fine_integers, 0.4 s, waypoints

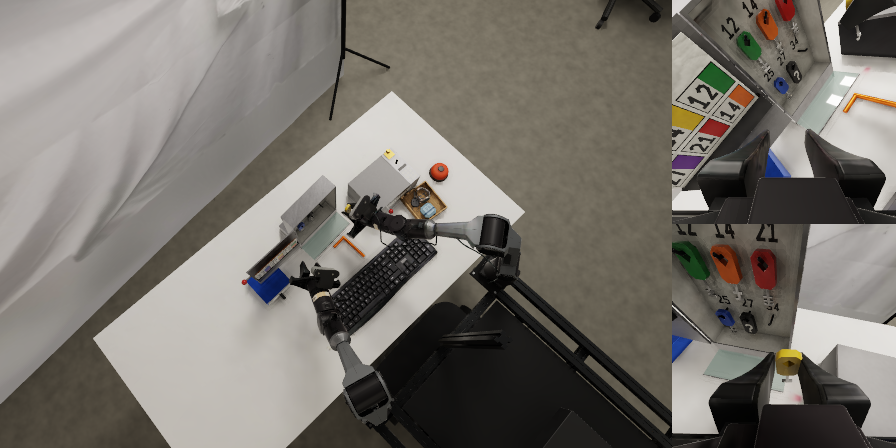R 478 -60 151, 80 19 -57, 24 -97 1, 25. L 426 160 149, 78 -32 -53, -59 -63 -50, 42. Camera 189 252 1434, 21 -19 -96, -68 -73 -1
47839,-5980,15089,-26781,-3382,-13978,2546,42624,16000,14920,-23186,12861,-14497,4223

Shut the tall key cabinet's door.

51046,-321,12746,-27089,-86,-15762,0,43764,21902,17698,-19774,12670,-14669,4534
